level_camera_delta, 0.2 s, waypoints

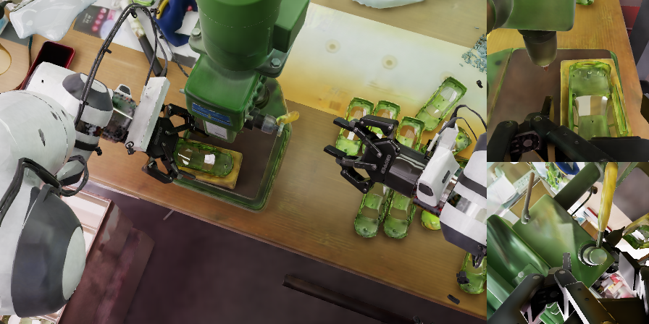R 163 866 315, -79 28 55, -21 72 -66, 53. L -86 994 316, 79 58 -22, -27 0 -96, 87. Camera 1097, 0 96 29, 100 0 0

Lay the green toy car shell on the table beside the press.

R499501501500500500499 L500500500500500500501
